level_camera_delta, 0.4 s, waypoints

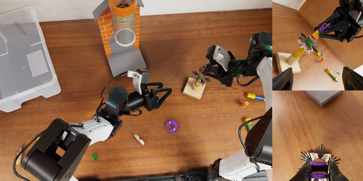R 251 720 362, -66 71 26, 36 -1 93, 20. L 99 719 292, 90 8 43, 36 -71 -61, 58. Camera 893, 0 93 37, 100 0 0

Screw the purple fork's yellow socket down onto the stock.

R498506497501499500489 L501500500500500500499
